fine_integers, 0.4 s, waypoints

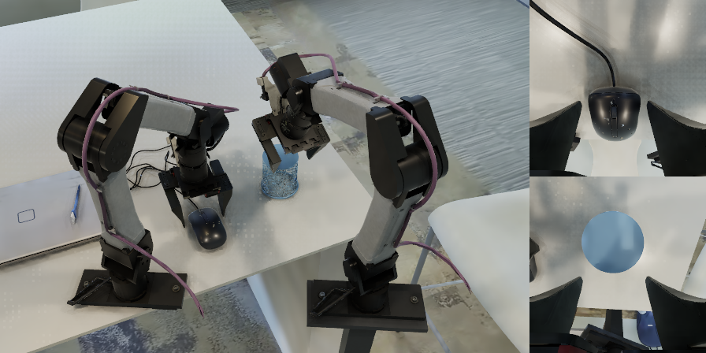R 270 -71 123, 39 22 -90, 51 -86 1, 86. L 190 116 22, 3 3 -100, 43 -91 -1, 86. Camera -581 -61 938, 70 4 -71, 5 -100 0
27040,-7148,12279,-28440,-7873,-6721,8562,19023,11629,2239,-30458,-6793,-590,8579

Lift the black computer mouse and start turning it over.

27443,-8143,17617,-27585,-10350,-10112,8699,19009,11569,2235,-30452,-6822,-589,2849
